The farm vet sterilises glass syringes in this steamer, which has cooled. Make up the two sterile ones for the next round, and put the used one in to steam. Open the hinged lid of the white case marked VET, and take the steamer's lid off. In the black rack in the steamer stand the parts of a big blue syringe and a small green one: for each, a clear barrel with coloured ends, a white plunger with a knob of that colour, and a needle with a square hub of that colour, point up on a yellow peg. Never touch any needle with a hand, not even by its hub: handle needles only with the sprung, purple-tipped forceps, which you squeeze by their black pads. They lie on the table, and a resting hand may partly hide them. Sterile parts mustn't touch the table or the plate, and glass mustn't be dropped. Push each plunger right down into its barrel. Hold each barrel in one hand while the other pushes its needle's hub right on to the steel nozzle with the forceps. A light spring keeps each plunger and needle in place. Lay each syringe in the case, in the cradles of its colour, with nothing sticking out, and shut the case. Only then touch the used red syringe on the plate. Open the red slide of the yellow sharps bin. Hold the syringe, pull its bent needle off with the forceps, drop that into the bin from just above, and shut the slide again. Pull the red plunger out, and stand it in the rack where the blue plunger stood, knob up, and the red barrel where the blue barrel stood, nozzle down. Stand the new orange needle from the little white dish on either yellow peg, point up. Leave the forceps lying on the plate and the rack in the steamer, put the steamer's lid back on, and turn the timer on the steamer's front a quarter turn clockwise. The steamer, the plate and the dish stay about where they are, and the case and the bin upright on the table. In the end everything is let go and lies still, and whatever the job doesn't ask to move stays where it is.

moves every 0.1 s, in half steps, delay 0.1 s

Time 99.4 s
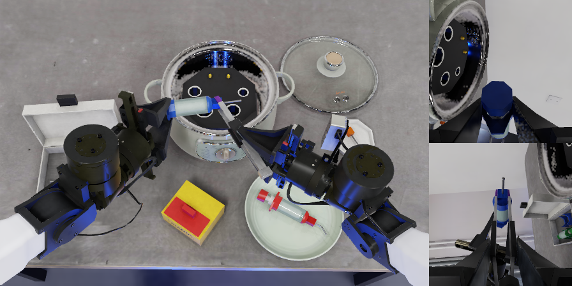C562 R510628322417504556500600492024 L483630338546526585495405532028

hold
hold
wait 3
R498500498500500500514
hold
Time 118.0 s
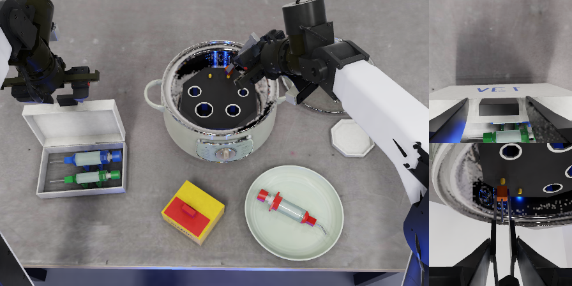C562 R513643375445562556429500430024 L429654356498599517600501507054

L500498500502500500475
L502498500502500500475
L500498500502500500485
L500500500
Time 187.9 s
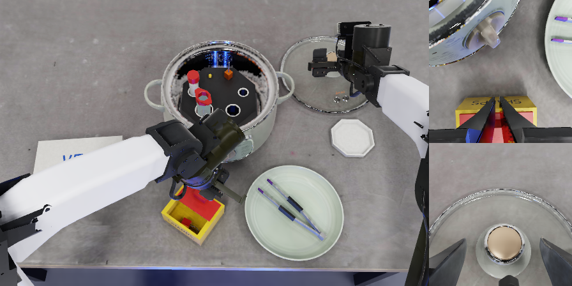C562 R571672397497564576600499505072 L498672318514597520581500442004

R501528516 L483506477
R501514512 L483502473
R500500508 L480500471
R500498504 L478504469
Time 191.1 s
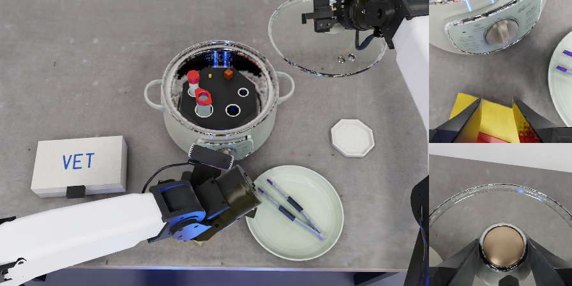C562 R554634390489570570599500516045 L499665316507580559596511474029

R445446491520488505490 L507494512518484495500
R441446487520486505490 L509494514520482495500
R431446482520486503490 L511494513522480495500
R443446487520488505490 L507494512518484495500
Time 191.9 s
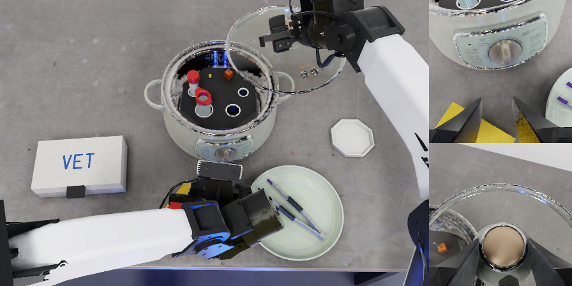C562 R532634381477569569595500532045 L503665319497566575599510495029

R443448487518488507490 L507492512518486495500
R439446485518486507490 L509492512520482495500
R431446482518486507490 L511492511524480495500
R443446487518488507490 L505492510518484497500
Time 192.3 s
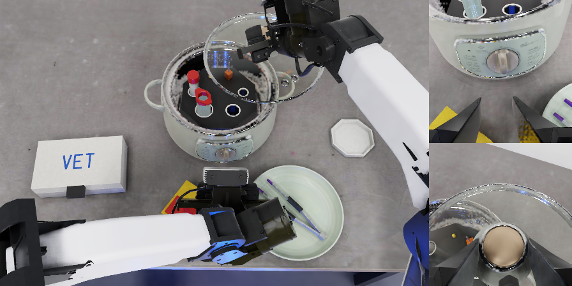C562 R521634376471568567592500540045 L505664320492558581600507505029

R443448485518488509490 L503492510518484497500
R441448485518488509490 L505492510520484497500
R439446485518488507490 L506494508520484499500
R441446487518488509490 L504494508516486499500
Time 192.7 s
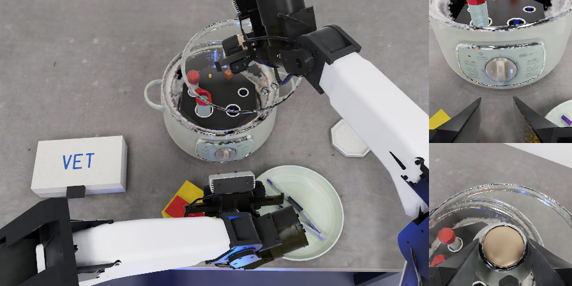C562 R512634372466567565589500546045 L506664321486551585599505513029

R466448498516492509490 L500494506510490499500
R478460505516496509490 L499496510510492499500
R484472507514498507490 L499498512510492499500
R482476505514498507490 L499500514510492499500
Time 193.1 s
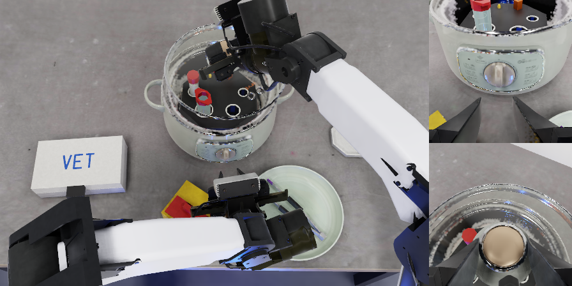C562 R505634369462567564586500551045 L507664322482546587598503519029

R480470505516496509490 L497500512510494499500
R480466507516496509490 L497498510508494502500
R482460507516498509490 L499498510508494502500
R482458509516498509490 L497500510508494502500
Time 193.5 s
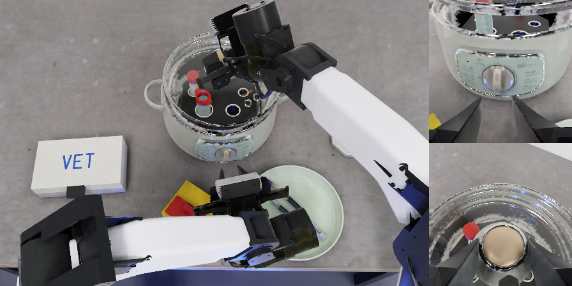C562 R504638368462567564586500552045 L508664324479543588597501522029

R482462507514498509490 L497498510508494502500
R486464507514498509490 L497498510506496500500
R488462509514498509490 L496498508
R491456510514498509490 L496498506
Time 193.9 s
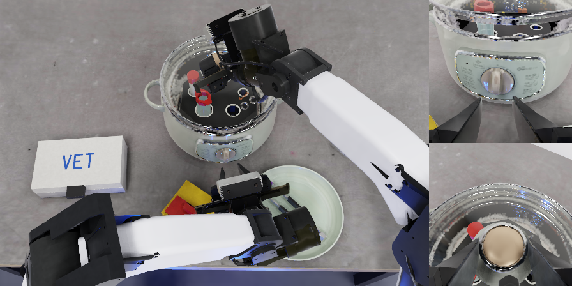C562 R502640367461567563585500553045 L508664325478541589597500525029

R491448510516498509490 L496498502
R491450510516500509490 L496498502
R493452510514500509490 L496498502
R491450510514498509490 L496498502
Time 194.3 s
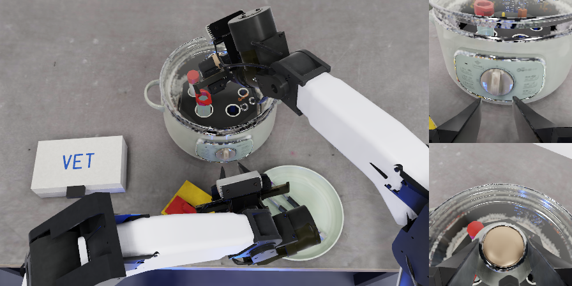C562 R502641367461567563585500553045 L508664325478541589597499525029

R493450510514498509490 L496498502
R493450510514500509490 L496498502
R495450510514500507490 L496498502
R493450510514500507490
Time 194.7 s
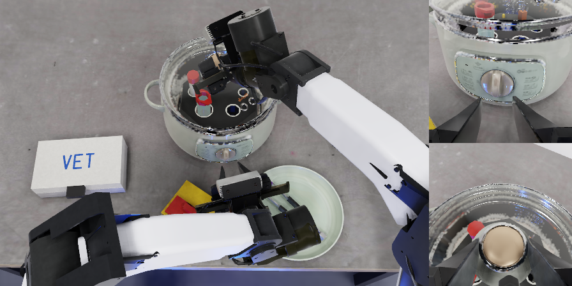C562 R502641367461567563585500553045 L508664326477540589597499525029

R493450510514498509490
R493450510514498509490
R493450510514500509490
R495458510514500509490 L492502494488510505500
R494464508517500511490 L485504487476520505500
R494468508515498511490 L489504485468528504500
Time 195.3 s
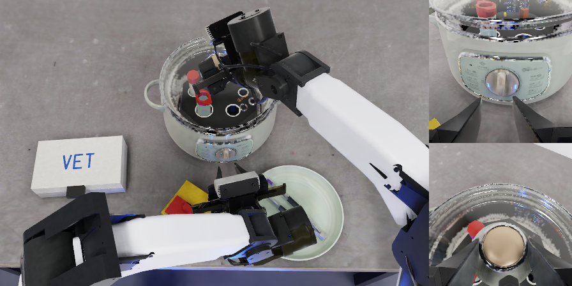C562 R502643367461567563585500553045 L505664325480544587598504520029

R493464510517498511490 L493506484466530504500
R492466508512500509490 L493508482466532504477
R494472506510500505490 L491506480466532504477
R498480504506500504490 L493506480466532504488
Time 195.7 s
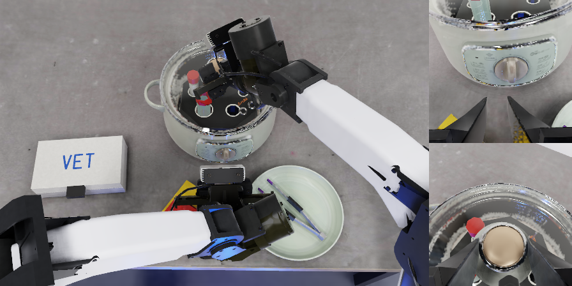C562 R502644367460565564585500553045 L502665322491559580599509504012

R500488502504500504490 L493506480464532504500
R500496500502500502490 L491506478464532504500
R500504498500500500490 L489506477466532504500
L489506475466532504500
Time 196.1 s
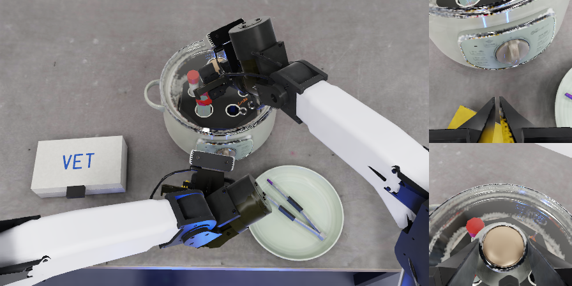C562 R502644367460565564585500553045 L499666319502575566598511484004

L489506475466532504500
L489504477464532504500
L491502476466532504500
L493500476466534502500
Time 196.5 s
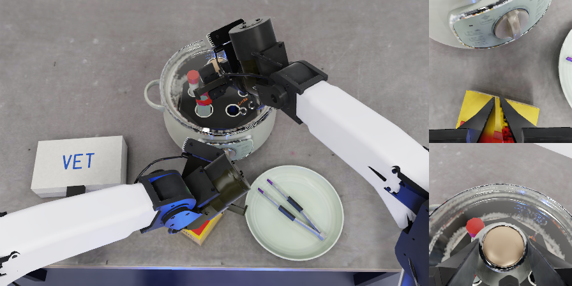C562 R502644367460565565585500553045 L495667316509588548593510464004

L493498476468532500500
L499496482478522499500
L503500486486516497500
L505506490490512497500
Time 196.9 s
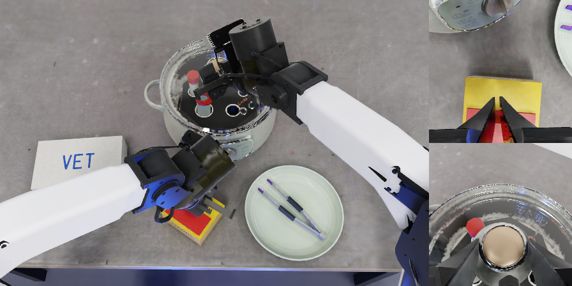C562 R502644367460565565585500553045 L492668313512594531586506450004

L504510492488512497500
L501512490488512499500
L503510490488510497500
L506504492494506496500
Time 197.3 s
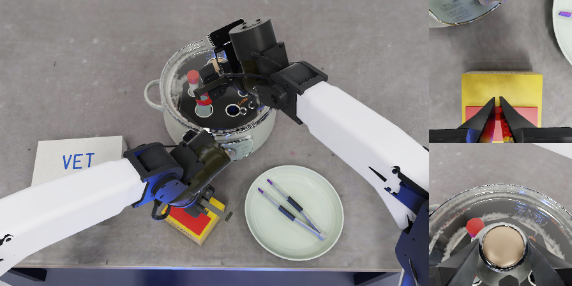C562 R502644367460565565585500553045 L491670311512597523583503444004

L508500494496504496500
L508498496498504496500
L510496495498502494500
L510496497498502494500
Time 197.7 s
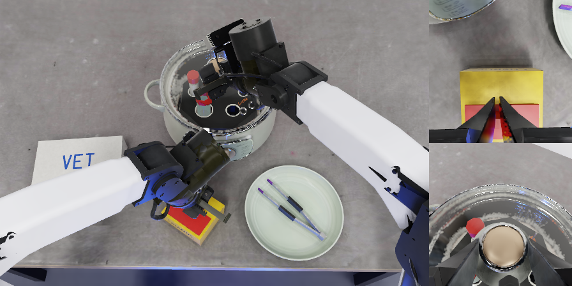C562 R502644367460565565585500553045 L491671311512597522582503443004

L510496497498502494500
L510496497
L510496497
L510496497
L510496497
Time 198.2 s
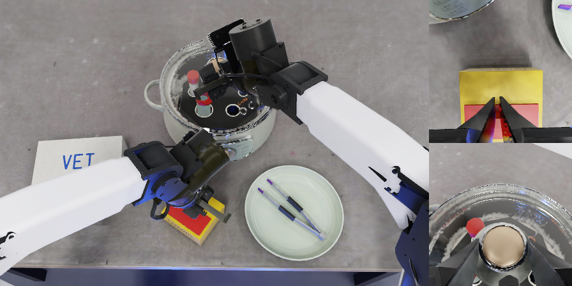C562 R502644367460565565585500553045 L491671311513597521582502443004

L508496500
L506496502
L504496502
hold
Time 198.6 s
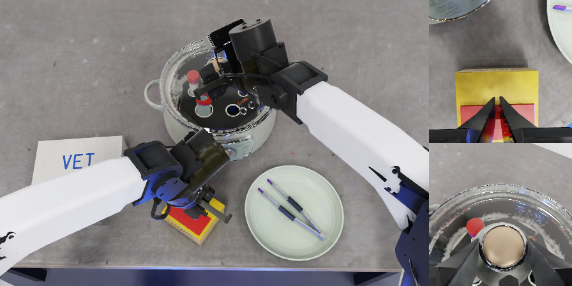C562 R502644367460565565585500553045 L492670311514597520582500442004

hold
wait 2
R500502500498500500527 L498512498
R502502500498500500527 L498524496
R500500502500500500523 L493520490
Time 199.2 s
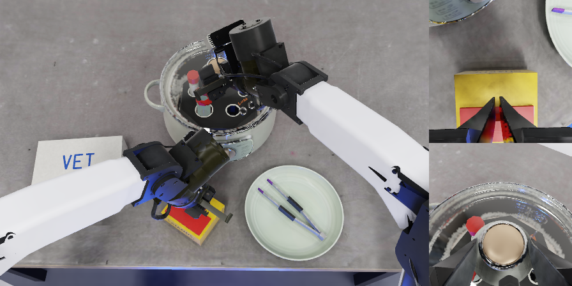C562 R502645367460566564585500553058 L492671311515597521582500442004

R494488508506500504505 L491510486
R504464494506498504500 L491504486
R515438477506498504500 L491504486
R519422471508498504500 L489506485
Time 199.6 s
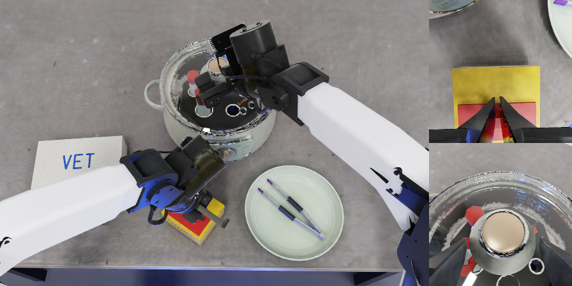C562 R504644364461568562585501552071 L491672309516596521581499442004

R533442470510500503500 L491506488
R548470465508502502500 L493506490
R558476467508502502500 L493508490
R537472484510502503500 L491508490
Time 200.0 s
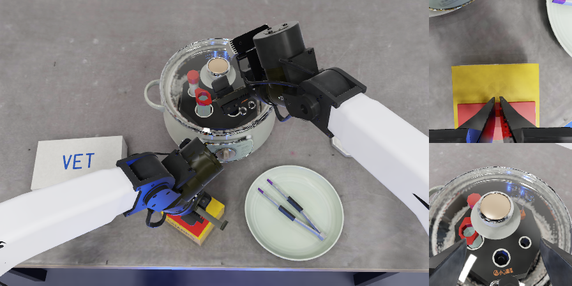C562 R514638355463568563586501551071 L491672309517596522581499442004

R535470484510500505500 L491508490
R545472476510500503500 L493508490
R554466469512502503500 L491508490
R535468482512500503500 L491508490
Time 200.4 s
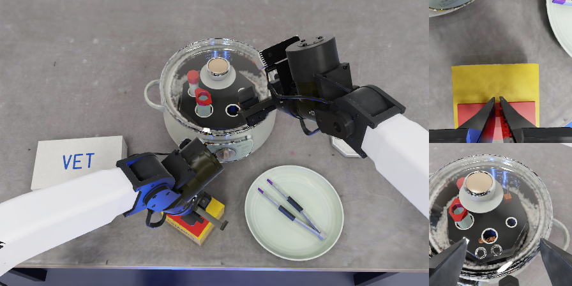C562 R524636348464567565588501548071 L491672309517596522581499442004

R535472482510500503500 L494508492
R545474474510500503500 L493508490
R556468467510500503500 L491508490
R535472480510498503500 L491508490
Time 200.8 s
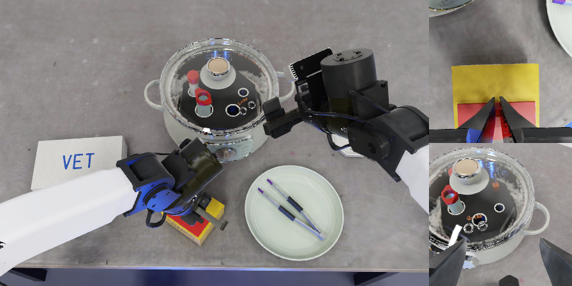C562 R533634342464566567589501546071 L491672309517596522581499442004

R537476480510498501500 L496488496
R547476472508500502500 L500470502
R556468467510502501500 L504458506
R535472478510498501500 L500474502
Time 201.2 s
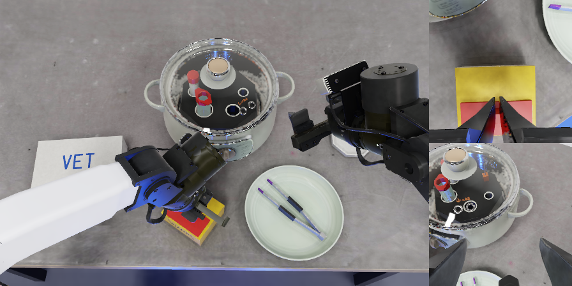C562 R541633337465565568589501545071 L492668310516596522581499442004

R512480495508496502500 L502492504510488501500
R498484504508496502500 L510502509522478499500
R496482506508498500500 L517500515530470496500
R496480508510498499500 L517498521532468494500
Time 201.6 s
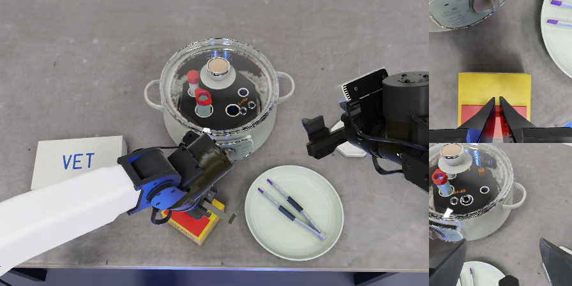C562 R545632334465565567590502545071 L494665311515594531585503448004

R498478508510498501500 L517498521534466494526
R497478510510498501500 L517498521534466494526
R496478508510498501500 L515500521534466494515
R496478508510498501500 L513498521534466494500
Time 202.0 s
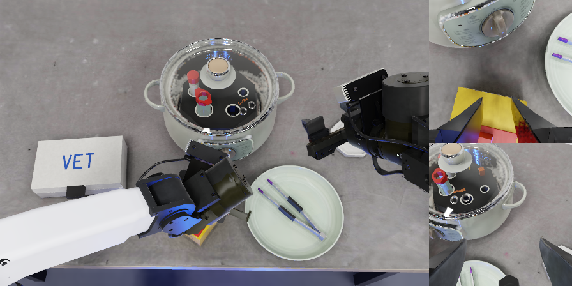C562 R545632334465565567590502545071 L498665314510584554594509468029

R497478510510498501500 L515498521534466494500
R496478508510498501500 L515496519536466494500
R496478508510498501500 L515494519536466494500
R496478508510498501500 L515492521536468494500
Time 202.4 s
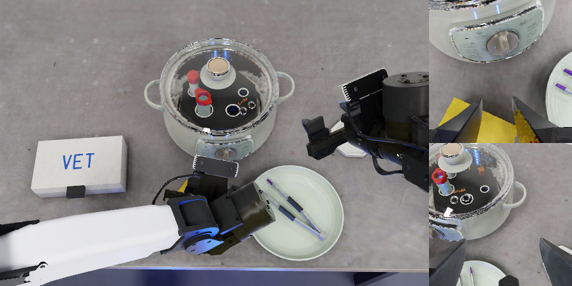C562 R545632334465565567590502545071 L502665317501571571599510489029

R496478508510498499500 L513492519536468494500
R496478508510498499500 L513492517536468494500
R498482508508498502500 L511492517536468494500
R498482508508498502500 L509494516534470496500
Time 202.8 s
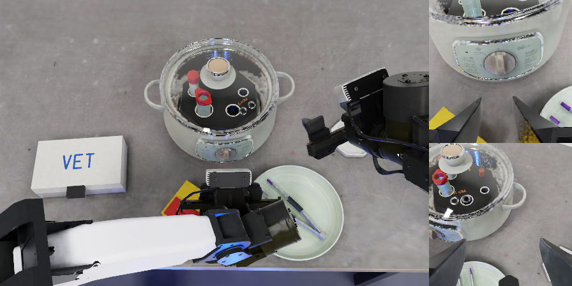C562 R545632334465565568589501545071 L506664320491557582600507506029

R496482508508498502500 L503494510524478499500
R496484508508498500500 L496498508516486499500
R496484506508498500500 L495498512514488501500
R498484506508498502500 L495502514514490501500
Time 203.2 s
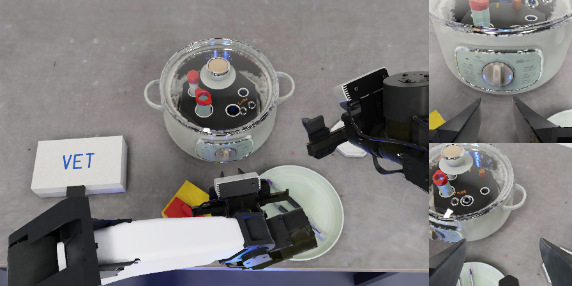C562 R545632334465565568589501545071 L508663323482546587598501520029

R498484508508500502500 L493502516514490503500
R496484506508498502500 L495502516514490501500
R498486506506498500500 L497502510510492501500
R498486506506498500500 L494500504506496504500
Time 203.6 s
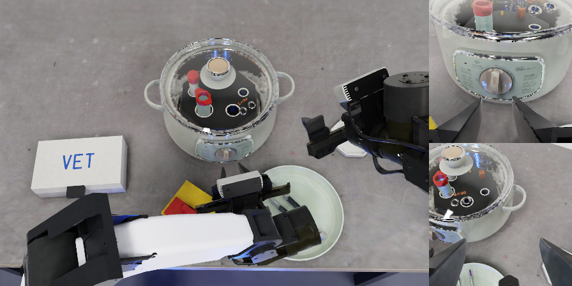C562 R545632334465564568589501545071 L508664325478541588597498525029

R498486506506498500500 L494498502504498506500
R496486506506500502500 L494498500502498506500
R498486506 L492500500502498506500
R498486506506500500500 L492502500
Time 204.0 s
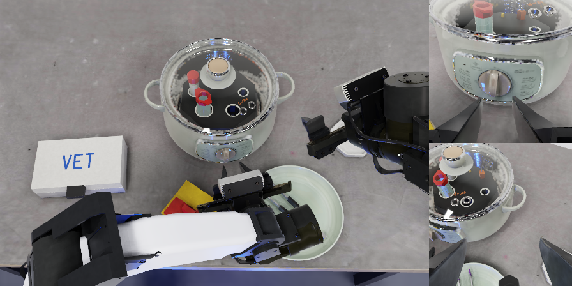C562 R545631334465564568589501545071 L509664326477541588597498525029

R498486506506500500500 L494502500
R498486506506500500500 L494502500
R498486506506498502500 L494502500
R498486506506498502500 L494502500
R498486506506500500500 L494502500
R498486506506500500500 L492502500
R498486506506500500500 L494502500
R500486506506500502500 L494502500
R500486506506500502500 L494502500
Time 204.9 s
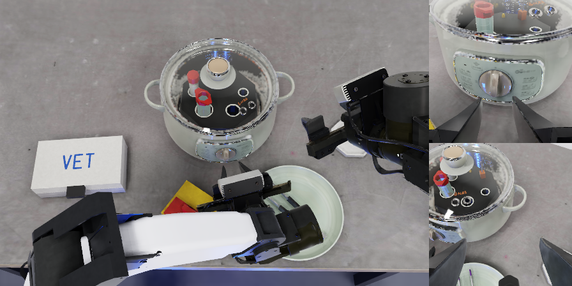C562 R545631334465564568589501545071 L508664326477541588597499526029

R498486506506498502500 L494500500
R498486506506500500500 L494500500
R498486506506500500500 L494500500
R498486506506500500500 L494500500
R498486506506500502500 L494500500
R498486506506498502500 L494500500
R500486508506500502500 L496502500
R498486506506500500500
R498486506506500500500
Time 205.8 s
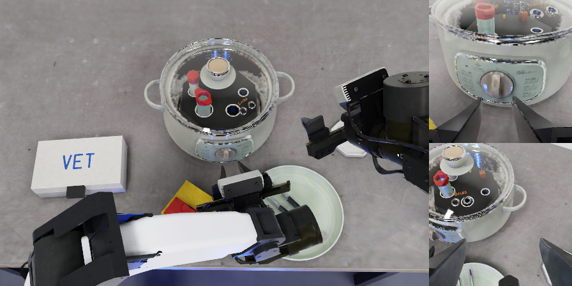C562 R545631334465564568589501545071 L508664326476540589597500526029

R498486506506500500500
R500486506506500502500
R500486506506498502500
R498486506506498502500
R498486506506500500500
R498486506506500500500
R498486506506500500500
R498486506506498502500 L495506514496510498500
R498486506506498502500 L491512528494520498500
R498486506506500500500 L502506530494518494500
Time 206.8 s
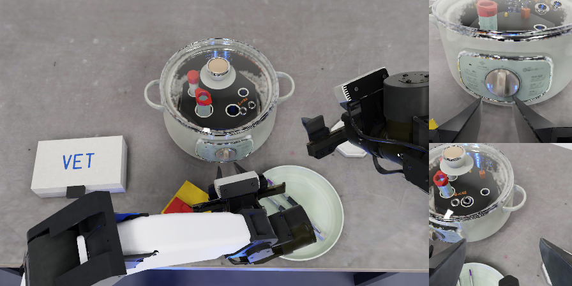C562 R545631334465564568589501545071 L505666328479541589597502522029

R498486506506500500500 L513502521498512494500
R498486506506500500500 L512502507498506498500
R498486506506498502500 L510500501
R498486506506498502500 L508500500
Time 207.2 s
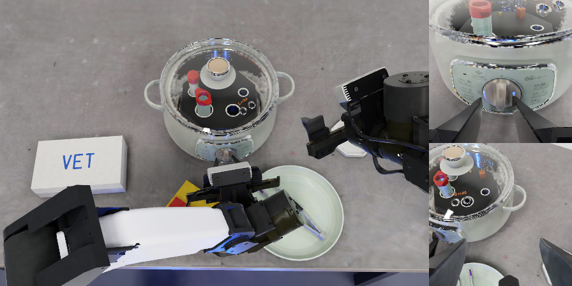C562 R545631334465564568589501545071 L505666331483541590598501518029

R498486506506500500500 L508500500
R498486506506500500500 L508500500498502498480
R498486506506500500500 L508500500498502498480
R498486506506500502500 L506500500498502496489
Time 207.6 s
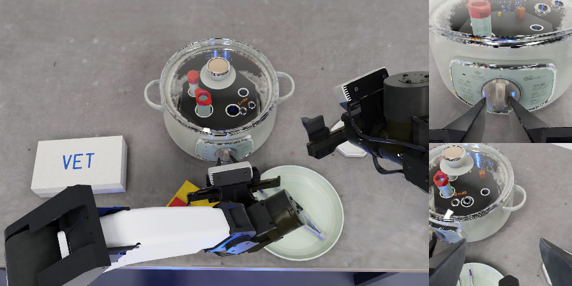C562 R545631334465564568589501545071 L506666331483542589598500518012

R498486506506498502500
R500486506506500500500
R498486506506500500500
R498486506506500500500 L502500498492518534500
R498486506506500502500 L502500498486534571507
R500486506 L502500500483544593500
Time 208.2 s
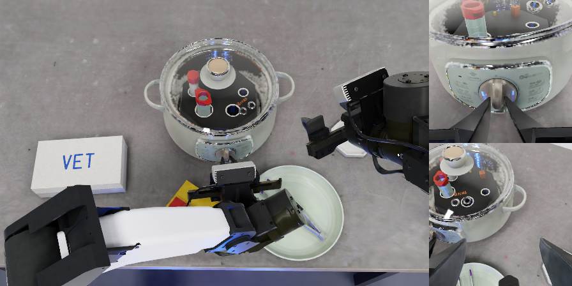C562 R545631334465564568589501545071 L506666331484542589598513512012

R500486506506500500500 L502500500481548599500
R498486506506500500500 L504500500481548601500
R498486506506500500500 L504500500481546599500
R500486506506498502500 L504500500481546599500
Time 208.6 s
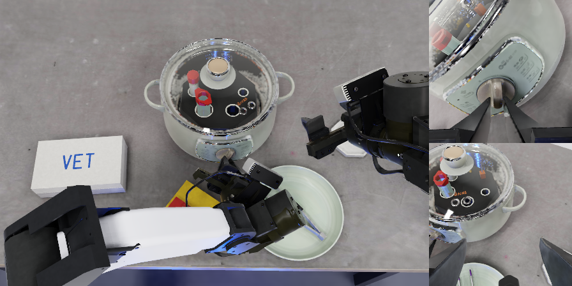C562 R545631334465564568589501545071 L506666330484541590572567482012

R498486506506498502500 L504502500481546599500
R498486506506500500500 L504502502481548599500
R498486506506500500500 L504500502481548599500
R500486506506500500500 L504502502487530563500
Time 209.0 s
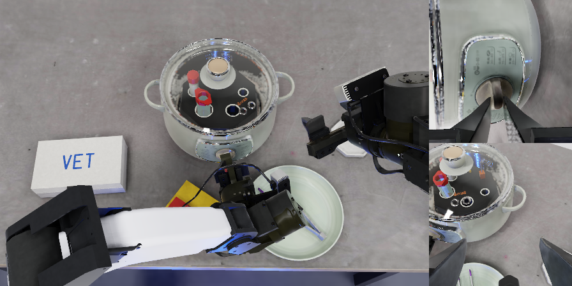C562 R545631334465564568589501545071 L506666330484541590511591460011

R498486506506498500500 L504502502493514524500
R498486506506498502500 L504502502498504504500
R498486506506500502500 L504502502
R498486506506500500500 L504502502
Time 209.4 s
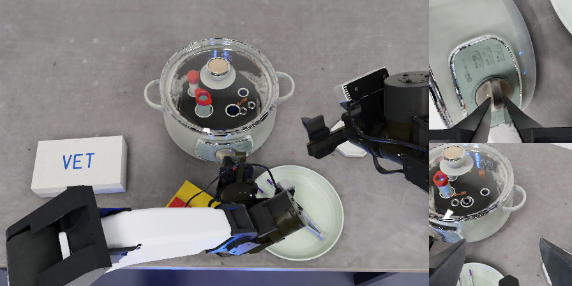C562 R545631334465564568589501545071 L506666330484541590489590457011

R498486506506498500500 L504502502
R498486506506500500500 L504502502498500498516
R498486506506500500500 L504502502498500498516
R500488506 L504500500500500498510
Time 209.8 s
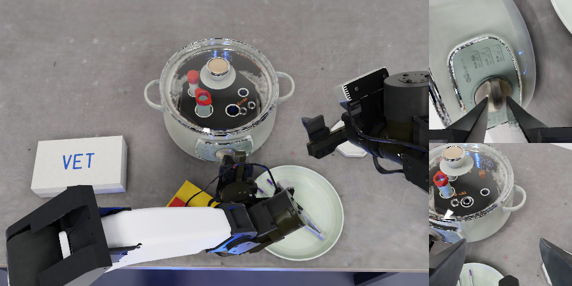C562 R545631334465564568589501545071 L505667331483542589489589456025

R498488506506498502500 L506498498
R498486506506498502500 L506498498
R498486506506500500500 L506498498
R498486506506500500500 L506498498
R498486506506500500500 L511482471
R498486506506498502500 L515464445
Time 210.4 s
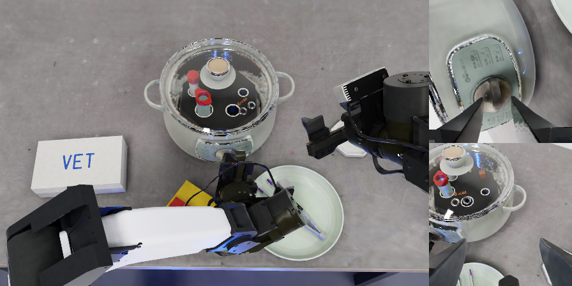C562 R545631334465564568589501545071 L506666329484542589489589456027

R498486506506498502500 L470444461497496486500
R498486506506500500500 L427432490495492472500
R498486506506500500500 L407428513492490464533
R500486508506500500500 L412436510492492464533
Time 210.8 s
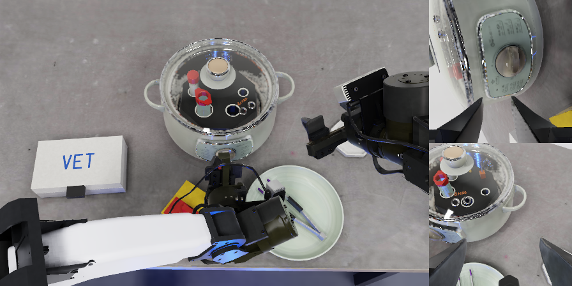C562 R545631334465564568589501545071 L498655325486545588500589454033

R500486506506500502500 L416438508492494466520
R498486506506498502500 L416436510490494466500
R498486506506498500500 L416436508490494466500
R498486506506500500500 L414438506490496468500
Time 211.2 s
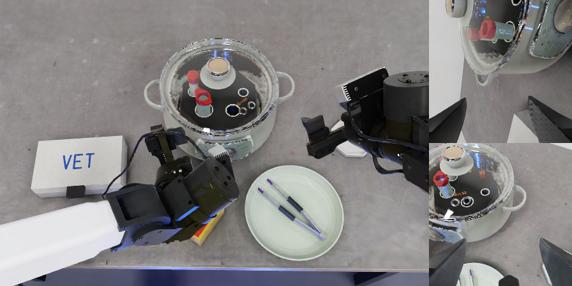C562 R545631334465564568589501545071 L479640328493553585528583451059

R498486506506500500500 L414440504490496468500
R500486506506500500500 L416438504490496468500
R498486506506498502500 L454462502493500480500
R498486506506498502500 L490486499498504492500
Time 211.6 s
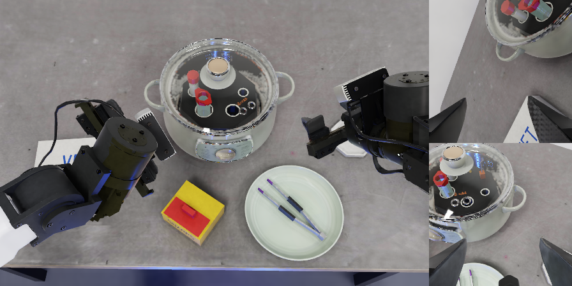C562 R545631334465564568589501545071 L463629329499557582546574450059

R498486506506500500500 L504504496498506498500
R498486506506500500500
R498486506506500500500 L502496500
R498486506506498502500 L502494500
